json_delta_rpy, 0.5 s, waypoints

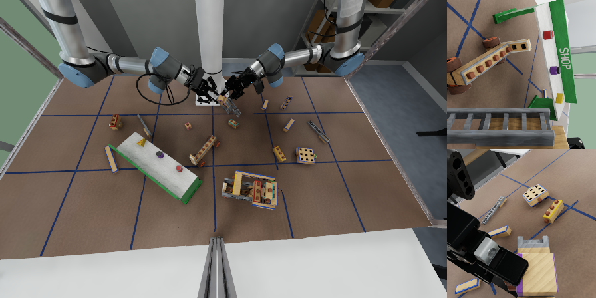R 312 25 264, 13 78 -61, 78 -46 -42, 31. L 323 65 280, 39 -77 -50, 20 -46 86, 63. Camera 857 1 809, -41 7 -91, 6 100 5

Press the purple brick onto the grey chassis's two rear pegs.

{"right": {"position": {"x": 0.1, "y": 1.1, "z": 1.1}, "grip": 0.53}, "left": {"position": {"x": 0.0, "y": 0.0, "z": -0.2}, "grip": 0.27}}
